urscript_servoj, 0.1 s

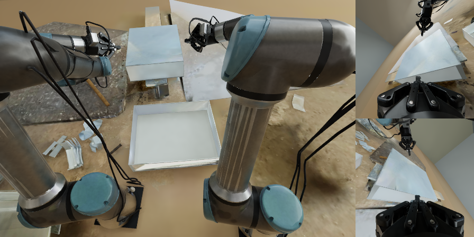R joints 85 -64 99 -162 -37 84, 709 26 258, 43 77 -48, 75 0 66, 0. L joints 104 -69 110 -178 -135 -98, 649 361 255, 67 -56 -48, -70 -27 -66, 0. Camera -111 -8 766, 58 7 -81, 8 -100 -3
servoj([1.4761, -1.1131, 1.7350, -2.8237, -0.6396, 1.4615]) # right
rq_move(255) # right
servoj([1.8130, -1.1999, 1.9200, -3.1144, -2.3614, -1.7024]) # left
rq_move(255) # left

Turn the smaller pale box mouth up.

servoj([1.4797, -1.0876, 1.7493, -2.8683, -0.6410, 1.4657]) # right
servoj([1.8069, -1.1705, 1.9342, -3.1621, -2.3570, -1.7080]) # left
rq_move(254) # left
